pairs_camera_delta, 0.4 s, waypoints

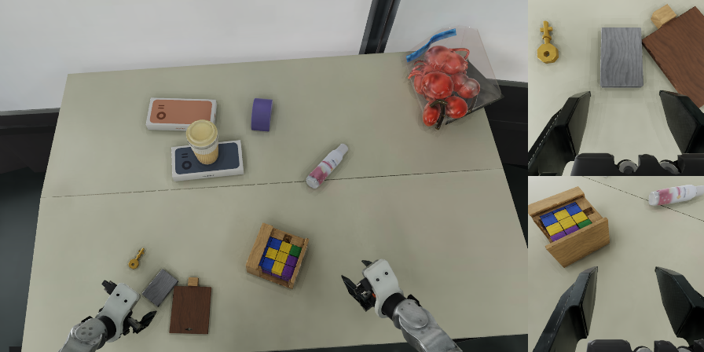R 188 197 942, -50 -40 77, 81 -52 25, 49. L -265 279 997, 40 -15 90, 81 52 -28, 61. Camera 1058, -2 -43 -90

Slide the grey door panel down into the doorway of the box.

R: position x=+0 y=+0 z=+0 rotation rx=+0.0 ry=+0.1 rz=+0.1 grip=+1 | L: position x=+11 y=-7 z=+35 rotation rx=+0.2 ry=-0.4 rz=+0.5 grip=+1
